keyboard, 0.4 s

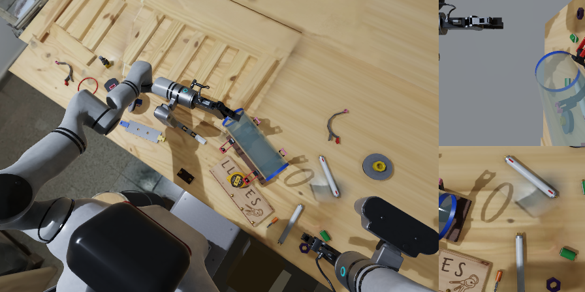R 168 530 -119, 0 100 0, 84 0 -54, 64. L -12 613 207, 90 0 -43, 0 100 0, 4. Camera 763, -10 97 20, 99 10 0

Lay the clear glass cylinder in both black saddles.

L> z12
